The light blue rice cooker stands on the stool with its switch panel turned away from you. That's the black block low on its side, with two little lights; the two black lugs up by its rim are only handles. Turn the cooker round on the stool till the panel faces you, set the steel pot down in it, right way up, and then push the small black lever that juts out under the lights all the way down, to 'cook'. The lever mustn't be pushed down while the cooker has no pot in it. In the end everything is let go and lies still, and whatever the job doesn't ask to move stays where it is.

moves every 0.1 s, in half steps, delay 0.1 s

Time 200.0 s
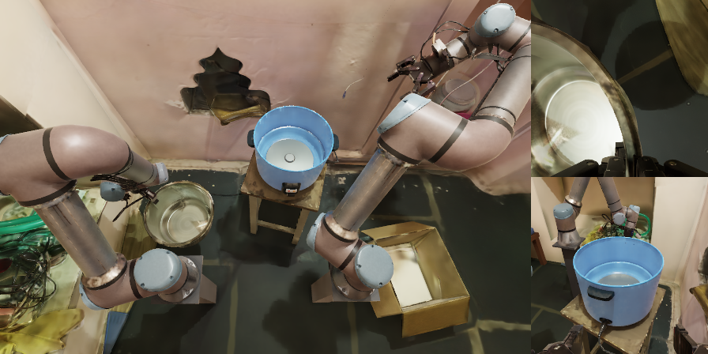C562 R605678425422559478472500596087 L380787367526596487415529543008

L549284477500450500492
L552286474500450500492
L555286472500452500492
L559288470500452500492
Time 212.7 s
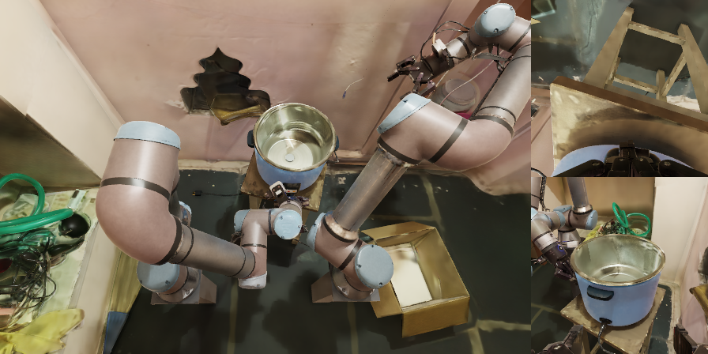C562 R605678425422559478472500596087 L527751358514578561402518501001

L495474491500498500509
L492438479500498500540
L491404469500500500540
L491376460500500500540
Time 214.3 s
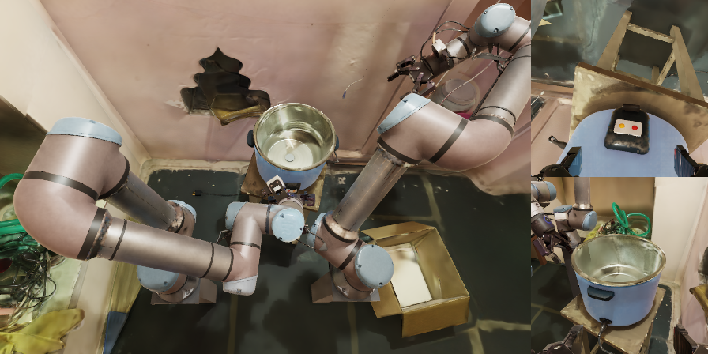C562 R605678425422559478472500596087 L524725349513578561401517500088

hold
hold
hold
hold
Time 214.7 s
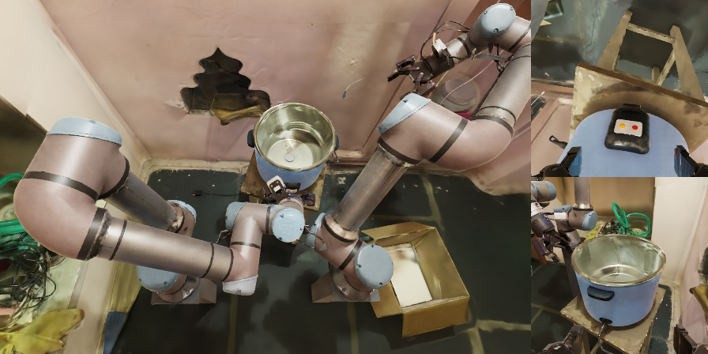C562 R605678425422559478472500596087 L524725349513578561401517500088

hold
hold
hold
hold
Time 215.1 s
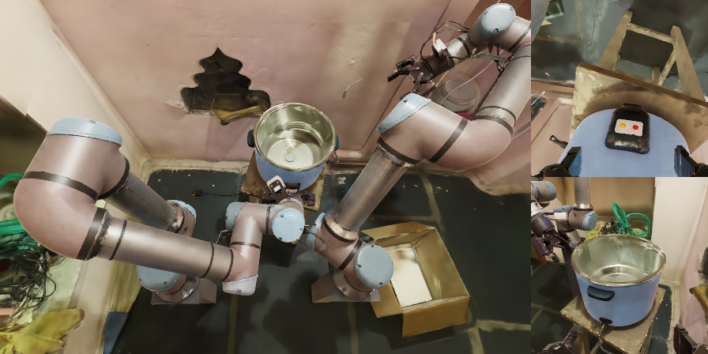C562 R605678425422559478472500596087 L524725349514578561401517500088

hold
hold
hold
hold
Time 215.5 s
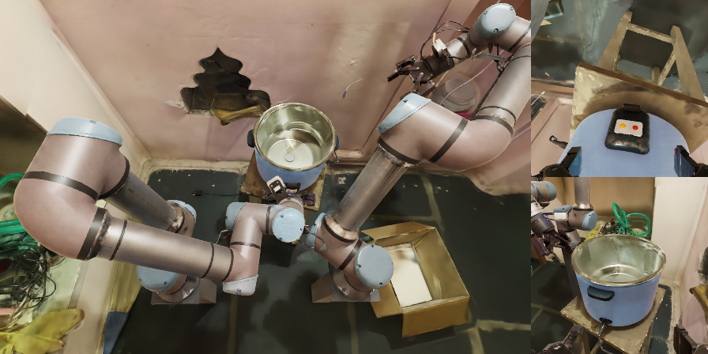C562 R605678425422559478472500596087 L524726349514578561401517500088

done
